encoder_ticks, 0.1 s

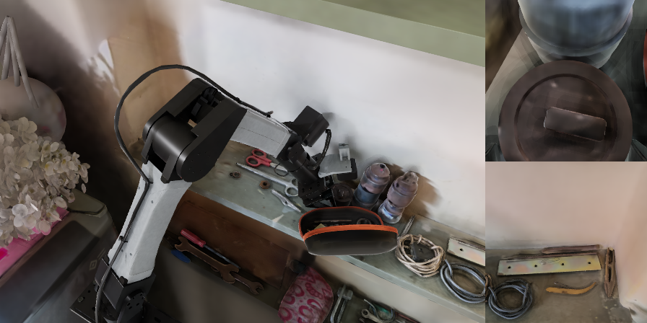R joints -18 52 66 -48 -16 -9, 276 -353 761, 84 1 -54, 0 -100 -2, 98. L joints -18 124 79 -16 29 39, 442 78 466, 26 -59 -76, -91 -41 1, 67. Camera -118 8 1149, 60 32 -74, 48 -88 1
1844,2636,2794,1503,1867,1942,98,1840,3456,2949,1871,2377,2493,67

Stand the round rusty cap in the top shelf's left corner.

1844,2636,2794,1503,1867,1942,98,1836,3445,2958,1883,2386,2482,68
